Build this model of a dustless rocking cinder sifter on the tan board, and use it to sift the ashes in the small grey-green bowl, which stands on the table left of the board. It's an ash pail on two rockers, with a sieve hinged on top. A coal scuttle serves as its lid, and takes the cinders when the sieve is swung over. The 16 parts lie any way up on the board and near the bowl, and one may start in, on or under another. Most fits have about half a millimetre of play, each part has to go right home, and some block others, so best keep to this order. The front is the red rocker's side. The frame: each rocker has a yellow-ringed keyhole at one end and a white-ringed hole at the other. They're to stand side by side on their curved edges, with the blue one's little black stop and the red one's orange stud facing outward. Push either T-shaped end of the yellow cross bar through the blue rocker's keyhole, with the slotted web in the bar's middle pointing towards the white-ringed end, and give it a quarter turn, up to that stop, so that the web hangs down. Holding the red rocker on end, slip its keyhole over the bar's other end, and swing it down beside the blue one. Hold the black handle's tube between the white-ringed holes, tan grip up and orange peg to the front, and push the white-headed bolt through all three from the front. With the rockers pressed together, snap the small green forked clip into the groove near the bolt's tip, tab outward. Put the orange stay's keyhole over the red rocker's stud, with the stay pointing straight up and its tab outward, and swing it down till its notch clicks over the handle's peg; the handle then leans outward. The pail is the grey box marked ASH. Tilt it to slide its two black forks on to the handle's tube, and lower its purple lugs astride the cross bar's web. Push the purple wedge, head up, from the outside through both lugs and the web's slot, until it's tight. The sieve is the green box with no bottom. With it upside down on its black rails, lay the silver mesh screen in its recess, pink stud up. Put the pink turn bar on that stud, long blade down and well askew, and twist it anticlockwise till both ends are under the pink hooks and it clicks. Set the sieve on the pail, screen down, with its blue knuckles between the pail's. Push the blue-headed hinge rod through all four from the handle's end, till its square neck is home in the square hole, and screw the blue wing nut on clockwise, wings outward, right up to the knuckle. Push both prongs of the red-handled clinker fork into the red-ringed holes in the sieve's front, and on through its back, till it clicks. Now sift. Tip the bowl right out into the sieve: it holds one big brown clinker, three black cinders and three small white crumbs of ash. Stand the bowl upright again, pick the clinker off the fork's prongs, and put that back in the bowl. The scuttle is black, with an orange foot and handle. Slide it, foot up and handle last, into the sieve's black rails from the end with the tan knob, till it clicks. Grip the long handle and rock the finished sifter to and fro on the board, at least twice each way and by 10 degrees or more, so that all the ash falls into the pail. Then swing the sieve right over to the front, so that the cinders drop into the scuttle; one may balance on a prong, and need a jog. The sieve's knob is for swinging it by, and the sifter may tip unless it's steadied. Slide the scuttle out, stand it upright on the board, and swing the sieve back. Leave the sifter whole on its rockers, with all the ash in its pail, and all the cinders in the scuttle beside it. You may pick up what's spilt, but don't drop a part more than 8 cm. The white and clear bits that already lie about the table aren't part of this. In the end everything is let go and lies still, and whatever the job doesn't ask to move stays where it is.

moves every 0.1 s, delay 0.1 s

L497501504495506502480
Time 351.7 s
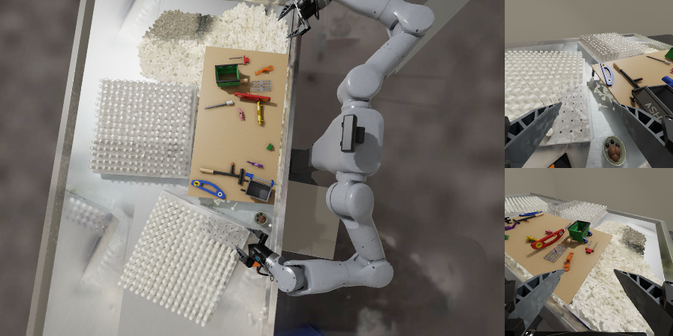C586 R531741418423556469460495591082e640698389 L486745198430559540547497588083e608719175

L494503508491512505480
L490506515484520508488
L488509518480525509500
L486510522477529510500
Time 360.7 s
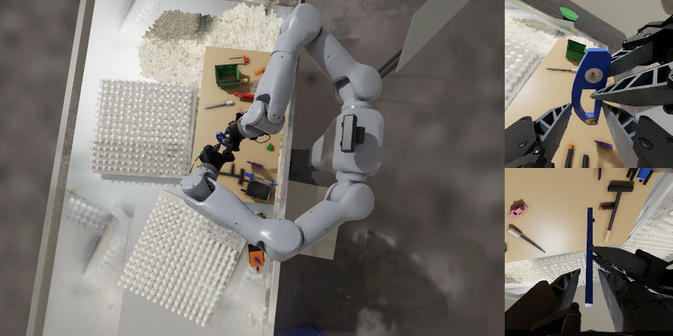C586 R470725296440580490487478403029e536677374 L473733293528564571592462498046e520677210

Re501493497
hold
hold
R501501498
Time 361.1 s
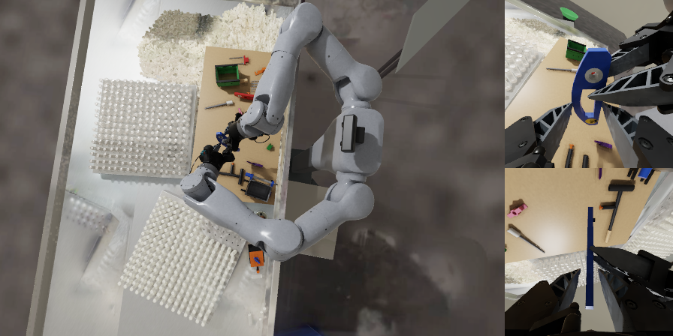C586 R470725296441580490487478403029e537676374 L473733293528564571592462498046e520677210

R501501498
hold
hold
R501501499500501499472
R501500500500501500472
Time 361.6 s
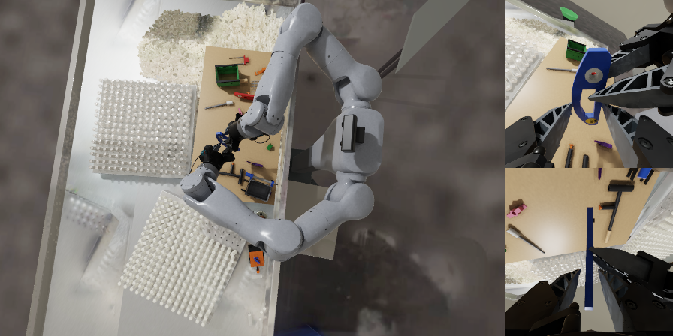C586 R470725296441580490487478403022e536675374 L473733293528564571592462498046e520677210

R500500500500500500486
R500500500500500500491
R500500500500500500491
R500499500500500500491
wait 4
L500500500500500500518
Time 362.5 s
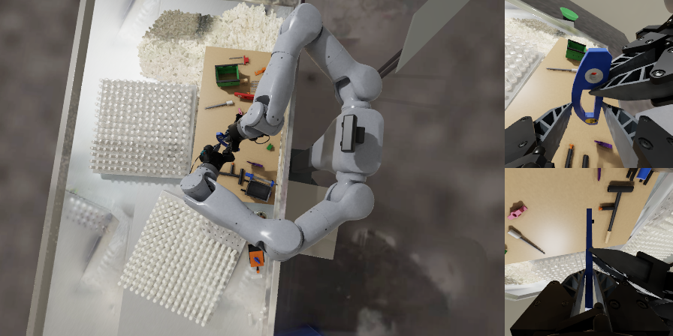C586 R470725296441580491486478403010e536675374 L473733293528564571592462498046e520677210

L500500500500500500518
L500500500500500500516
hold
hold
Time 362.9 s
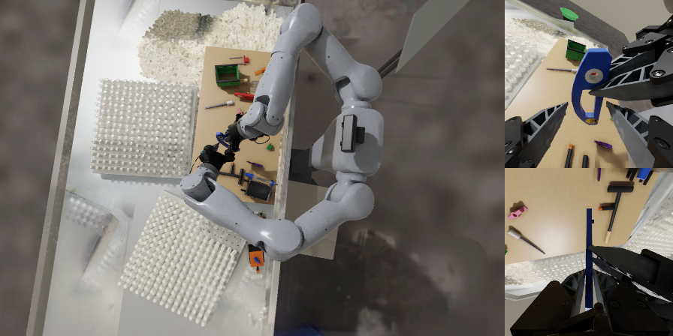C586 R470725296441580491486478403010e537675374 L473733293528564571592462498062e520677210

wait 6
R500497510 L497495494
R502494520 L495489488
R504489536 L492487485
R505485547e533494534 L493488486
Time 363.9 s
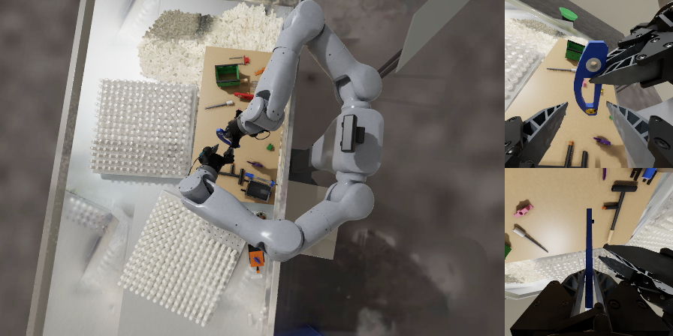C586 R471724301441580491487479403010e540675378 L472731291529564571592461498062e521676210

R504482556e540496537 L495493492
R504480561 L497497496
R505481561499501501492
R506482560
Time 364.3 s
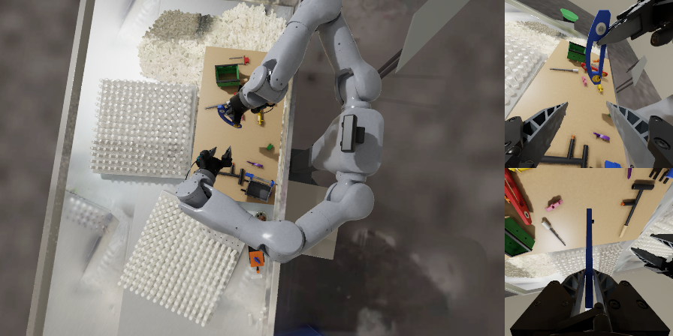C586 R473717322441580491488479403010e553676391 L471729288528564571592461498062e521676209

R506484552
R505485545
R503489534
R502492525e518501507
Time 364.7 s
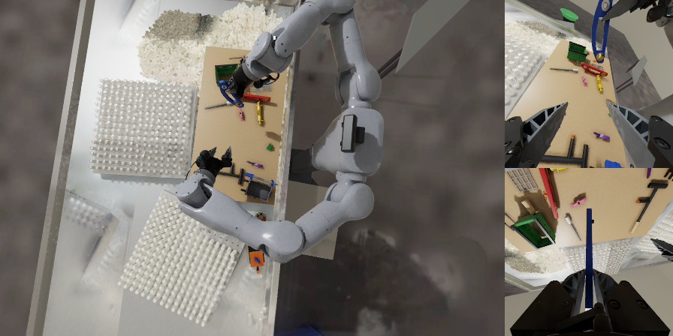C586 R475711341441580490488479403010e565680399 L471729288528564571592462498062e521675209

R501497512e511498504
R500498505
hold
hold
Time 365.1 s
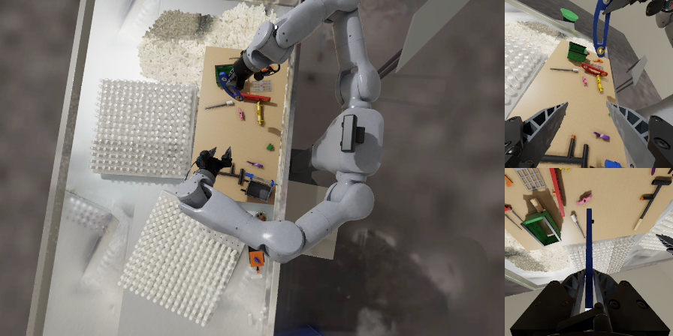C586 R475709345440580490487479403010e569680401 L471729288528564571592462498062e521675209

hold
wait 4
L503503504495504504470
L506506507490508509470
L513508515484515517481
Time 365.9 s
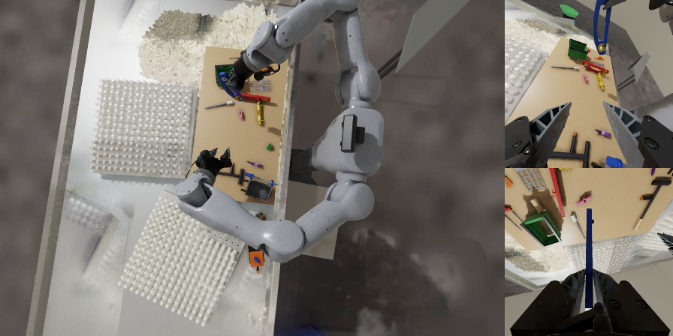C586 R476709345441580490487478403010e569680401 L471730288527569567594465497044e521674211

L516511518480520522500
L518511521479524524500
L518512521480525525500
L519512521482527525500
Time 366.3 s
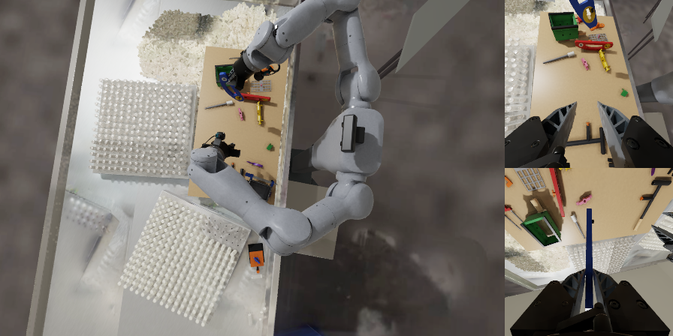C586 R476709345441580490487478403010e569680401 L476734294516591539597493476033e523663220

L519512521483529525500
L519512521485530525500
L520512522486531524500
L520512521487532522500
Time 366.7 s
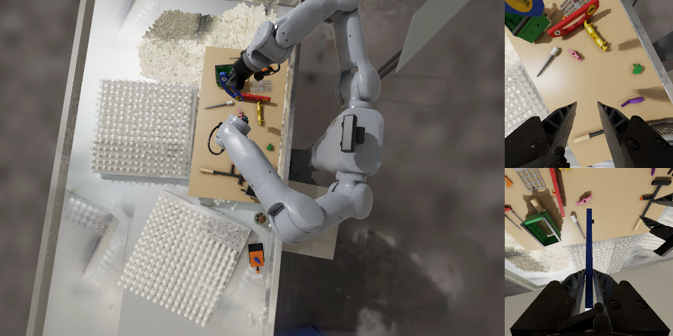C586 R476709345441580490487478403010e569680401 L481739301491598515578517439033e528653230

L520513521488534521500
L520513521489535520500
L521513521489535519500
L521513521489535518500
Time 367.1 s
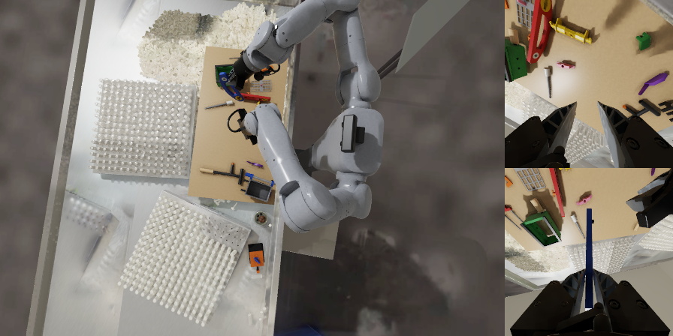C586 R476709345441580490487478403010e569680401 L487744309466593510533522408033e534647239

L521514520490536517500
L521514519490537516500e509495517
L521515518489537515500
L522515520489537513500
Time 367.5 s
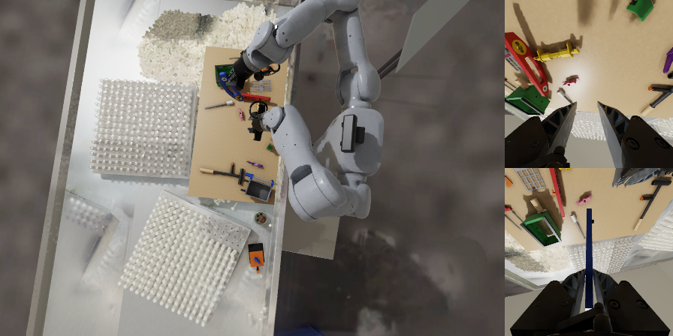C586 R476709345441580490487478403010e569680401 L493748318450584521478510403033e538644247

L521516519489537512500
L520515518489537512500
L520516516488537512500
L520516516487536511500
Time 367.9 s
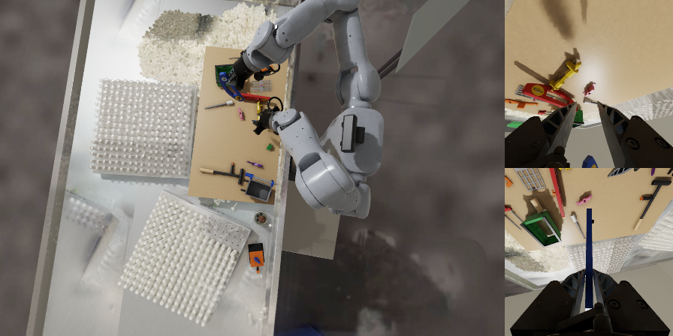C586 R476709345441580490487478403010e569680401 L501753327450578537430489429033e542642254

L520517516486536510500e504503517
L518515515488533509500e500505513
L516514514490529508500
L512511510492521506500
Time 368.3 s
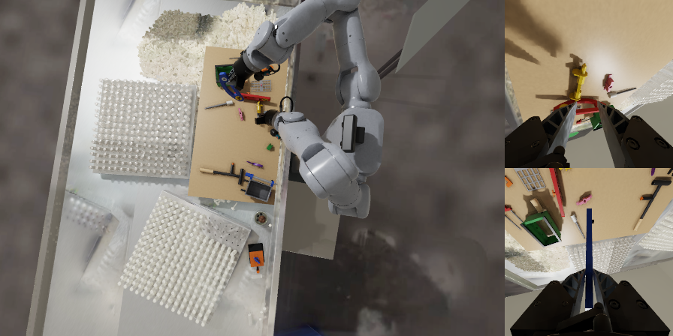C586 R476709345441580490487478403010e569680401 L508758334459578547409467475033e545643260

L508508507494514504500e495505504
L504504503497507502500e492504498
L504502502
L503501501
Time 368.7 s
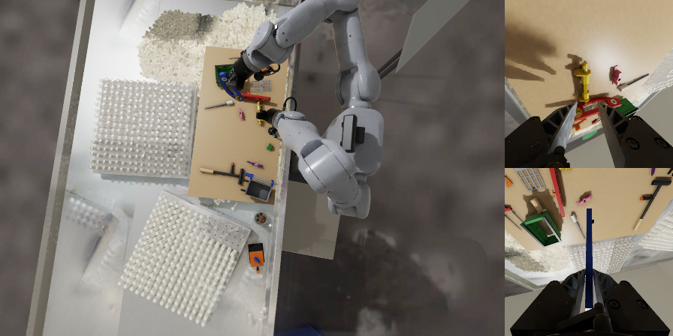C586 R476709345441580490487478403010e569680401 L510760336463579548408461493033e544644263

L503501501
L502502500
L502502500
L502501500
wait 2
L497510505
L494520511
L492525512
L493523511e474525505
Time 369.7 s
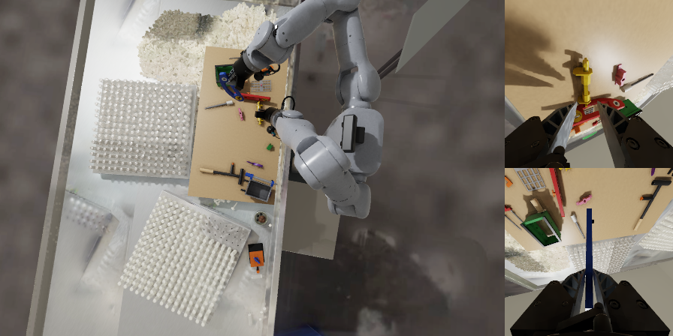C586 R476709345441580490487478403010e569680401 L509764339463579548408461493033e541648265

L494517509e473522497
L498513508
L500507504
L501503501e495504498
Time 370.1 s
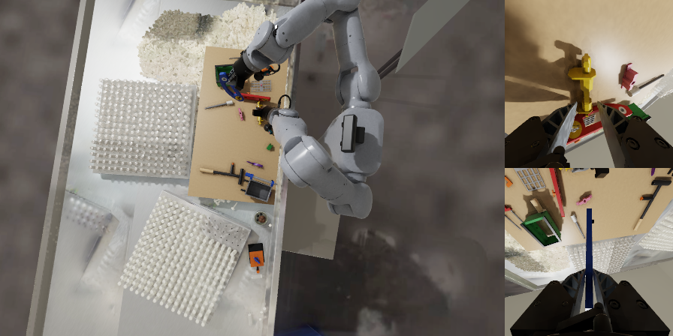C586 R476709345441580490487478403010e569680401 L506770342463579548408461493033e534655267

Le496503497
hold
hold
L500501500499501499467
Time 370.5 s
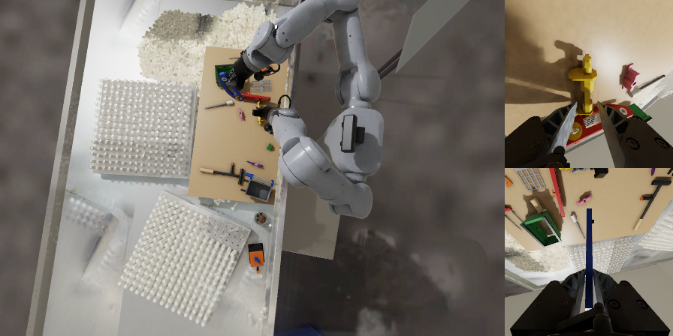C586 R476709345441580490487478403010e569680401 L507771343463580548408461494033e533655266

L500501500499501499467
L499500500500500500480
L500500500500500500486
L500500500500500500486
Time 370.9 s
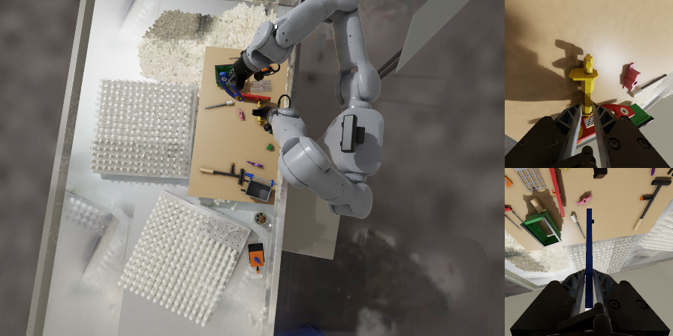C586 R476709345441580490487478403010e569680401 L507771343464580548408462495015e533655266

L500501500500500500486
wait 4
R501493509495504497492 L500490499
R501487518490509493492 L500479500
R499484524482516489492 L497464491500497497490
R498486522477519485492 L494457481500495494490e506477457
R496494517475521483492 L485468460502488486490e498484442
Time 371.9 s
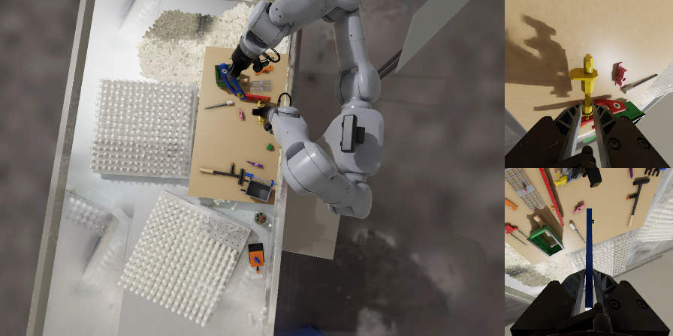C586 R477706351450585482469463413010e570679401 L506762340466582546407465493015e535651259

R495502509474523482492e496493496 L481484443503481478490
R496514500473523481492e496496497 L478493435505476473490
R495517496474522481492 L479492438508475471490
R494526487474522481492 L479491446512474471490
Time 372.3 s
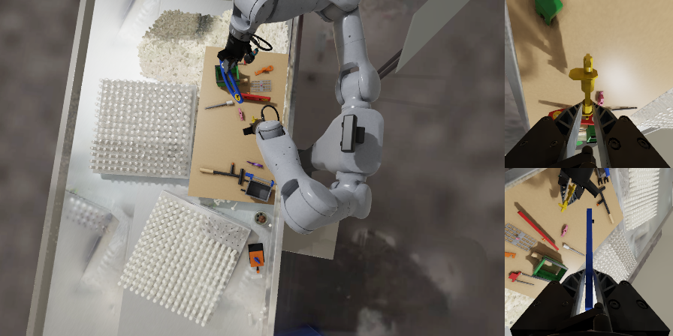C586 R476707353464585462433448447010e568678400 L500756318482589543406497467015e533648235

R493534481474522481492 L477489455515474472490
R495544474473521480492 L476488464519475473490e498528441
R494550470473522480492 L472486469522474474490e500532445
R496557463475520480492 L467485473525474476490
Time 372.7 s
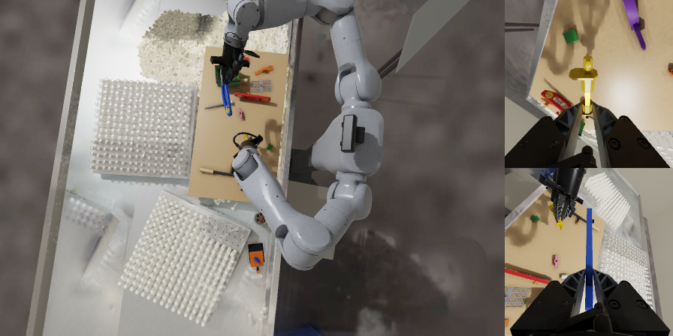C586 R473717345469575442413453487010e566683400 L493752303498583556425536444015e533654214

R497559459476518481492 L462485475526474480490
R498560457478516483492 L462489477525477484490
R498560457481514484492 L463492479523479487490
R500554459486510487492 L470496485517484491490
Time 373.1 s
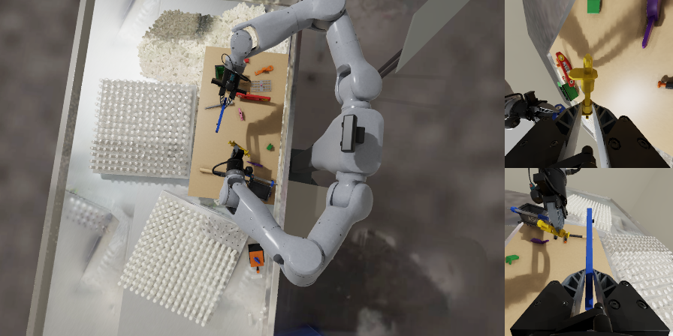C586 R468740328465557426406481530010e563692401 L477746293494555583466577446015e533668197

R501549461489507489492 L478500490512489494490
R502535469492505493492 L490500496506495497490
R503526477494503495492 L497500498
R503513487497501497492 L499498500
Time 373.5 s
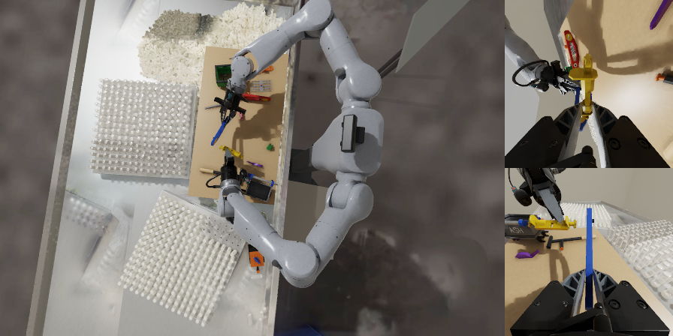C586 R467756315463550422409498542010e557699399 L470746289487544589479586454015e533674193

R502506494 L499498501
R501501498 L500498501
L500498501
L500498501
L500498501
L500498501
L500498501
hold
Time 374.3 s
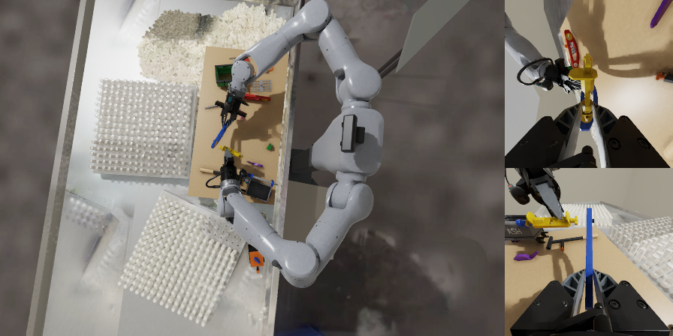C586 R467758313463549421410500543010e556700398 L470745289487544589479586454015e533674193

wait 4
L497501503
L494501505499500499490
L493502507
L493502507498501499490
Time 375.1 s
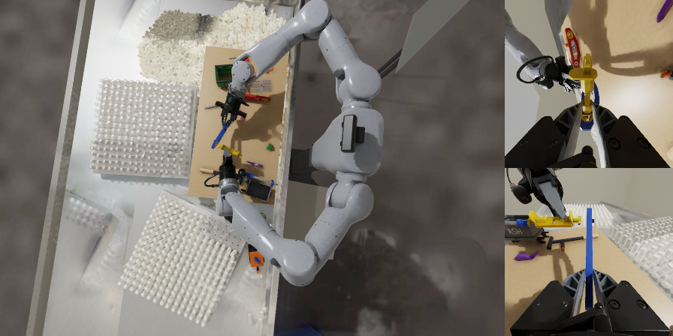C586 R468758313463549421409500542010e556700398 L468745290487544589480587454015e532674195

L497503504
L499502502
hold
hold
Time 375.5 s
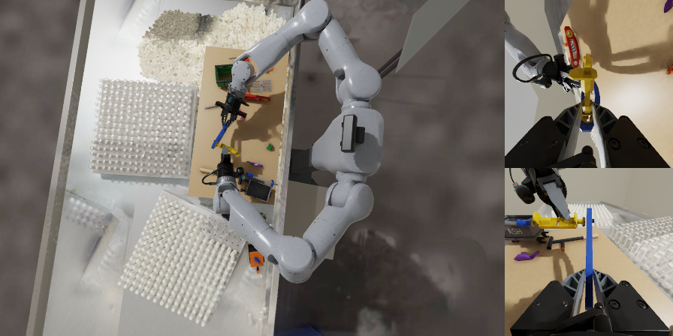C586 R468758313463549421409500542010e556700398 L467746292488545588480586453015e530674197

hold
L498501500
L496500501
L496500502
L496500503
L498500502
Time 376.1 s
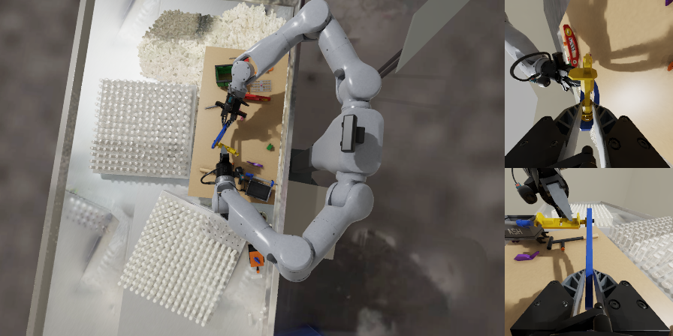C586 R468758313463549421409500542010e556700398 L466746292488545588480586453015e529674198

hold
hold
hold
L498500501
L495500503
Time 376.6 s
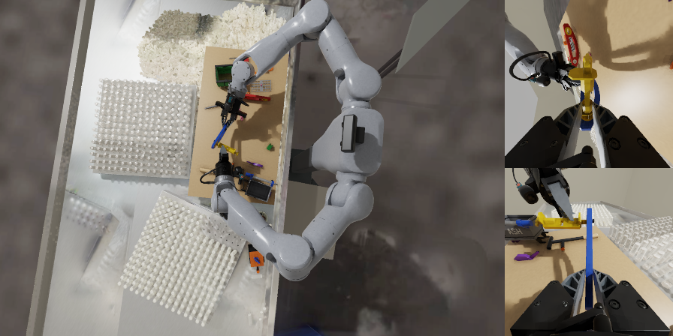C586 R468758313463550421409500542010e556700398 L465746293488545588480586453015e529674199

L493500503
L493500504500500501490
L495500502
L498500501
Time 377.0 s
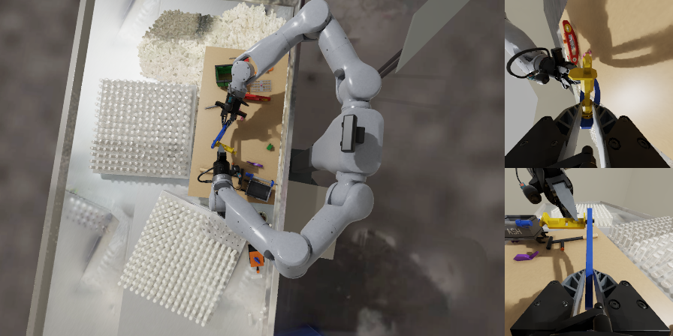C586 R467758313463550421410500543010e556700398 L463746294488545588480586453015e527674200

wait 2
L498500501
L497500501501500498490
L498500501
hold
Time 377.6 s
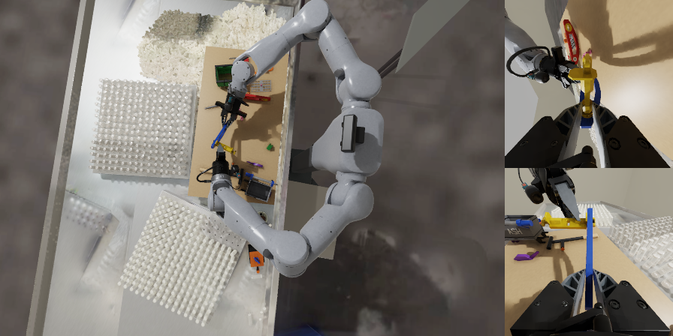C586 R467758313463550421410500543010e556700398 L462746294488545589481587454015e527675201

hold
hold
L500500500492501505490
L500500500484502509490
L500498500479502511490
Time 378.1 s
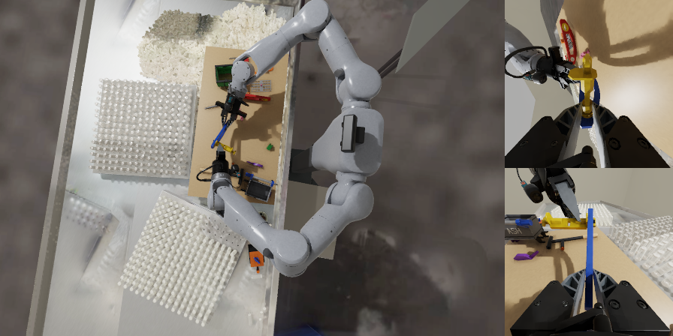C586 R468759313463550421410501543010e556700398 L462746294487551585478582448015e527672202

L500498500477501511490
L500498500476500512490
L500498500477501512490
L500498500477501512490
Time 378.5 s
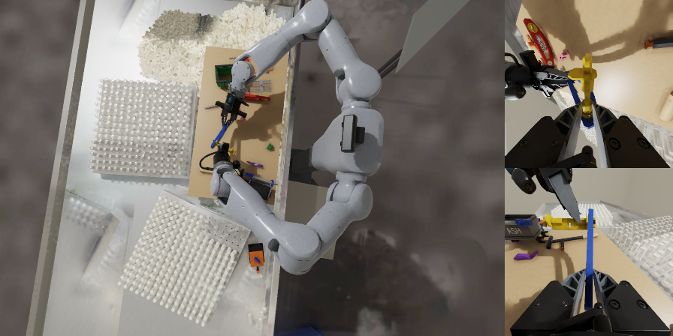C586 R468759313463550421410501543010e556700398 L462747294478573565466557425015e530661210

L500498500476501512490
L500498500476501512490
L500498500476501512490e507481534
L500498500476501512490e506484537
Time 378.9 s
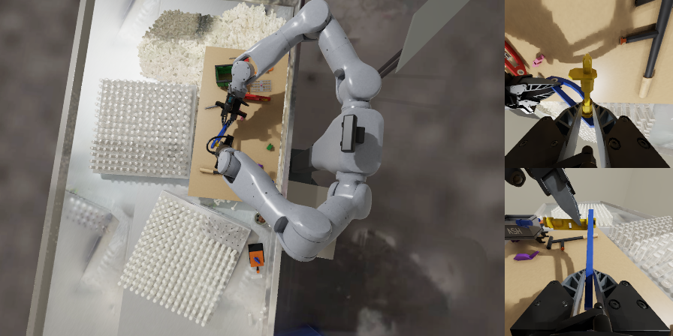C586 R468758313463550421410500543010e556700398 L462747294466586538459523412015e533651223

L501498501476501512490
L500498501476501512490
L500499500477501512490
L500499501481501509490
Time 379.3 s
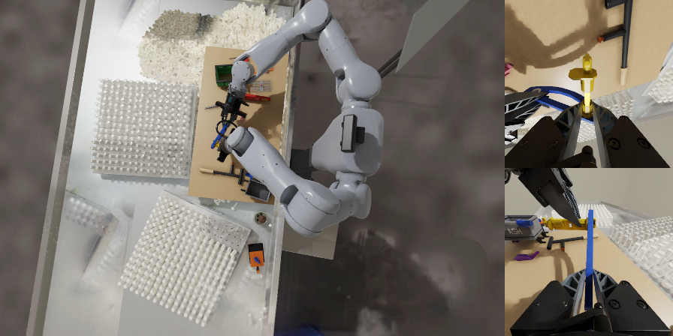C586 R468758313463549421409500542010e556700398 L462747293451587508458485410015e535646239

L500499501485501507490
L499498501487501507490
L499498500487501507490
L499498500487501507490
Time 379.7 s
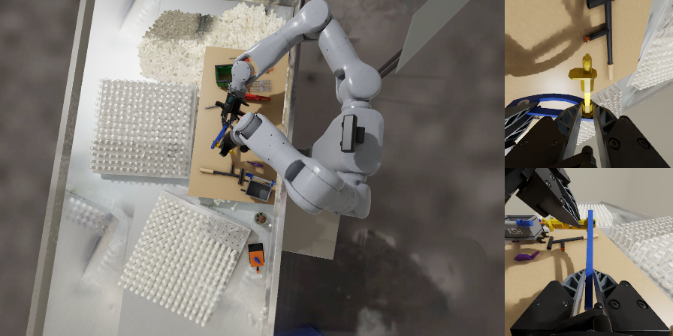C586 R468758313463549421409500542010e556700398 L462747293442581490461462416015e538646252

L499498500487500506490
L499499501493500504490e498505509
Le495503498
hold
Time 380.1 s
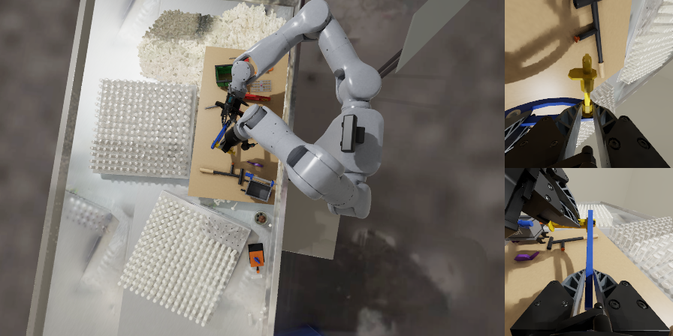C586 R468758313463549421409500543010e556700398 L462746293437575479464448423015e539647259

hold
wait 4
L500499500500500500519
L500499500500500500519
L500499500500500500515
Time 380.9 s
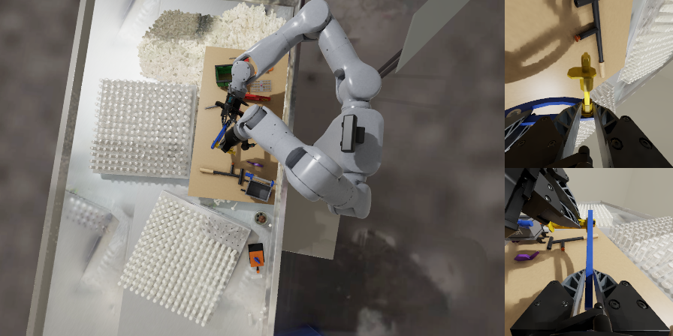C586 R468758313463549421409501542010e556700398 L462746293437575480463449422023e538647259

hold
hold
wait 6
L507492502
L514483505
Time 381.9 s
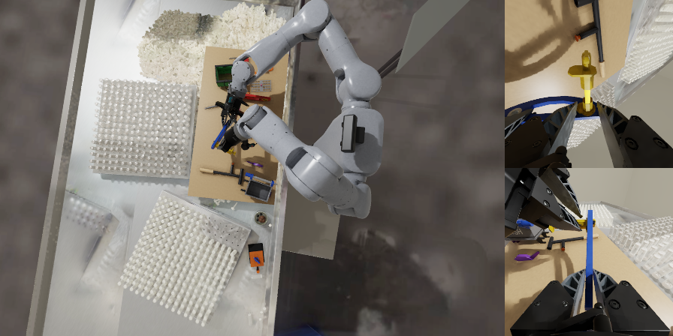C586 R468758313463549421409501542010e556700398 L462746293437575480464449422032e539647258

R507498510506496498492 L517480507
R515497520512492496492 L516481506
R515487541515494495492 L510489503e503496492
R514483556516497494492 L504496502e497500493
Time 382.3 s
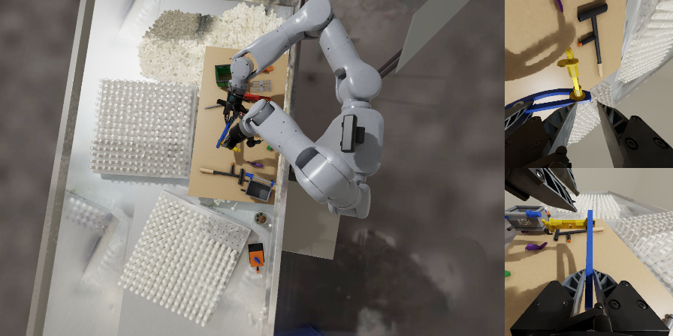C586 R473758318472560425406501535010e558697399 L467739295437575480464448422032e543643257

R511476565514502495492 L502502501
R511472565512505496492 L502502501
R512468565509508497492 L501502500
R513466564507510498492 L501502500
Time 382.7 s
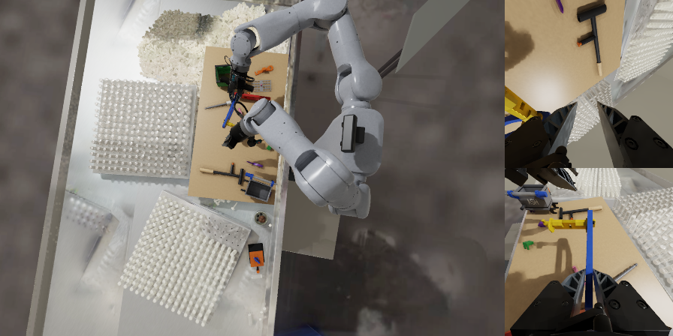C586 R479751343478576439407502536010e567692403 L468738295437575480464449422032e542643256

R516464562505511499492 L501502500
R518463559504512500492 L501502500
R519465552502512500492 L501502500
R520468545500511501492
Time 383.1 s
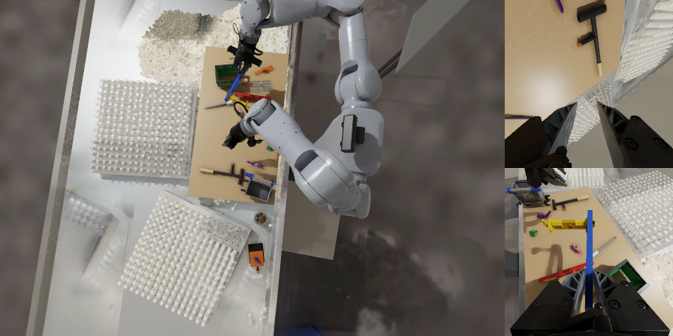C586 R487738367473582449413501549010e581692406 L468738295437575480464449422032e542643256

R516475533499509502492
R512481524499507502492
R506490511499503501492
R501495503
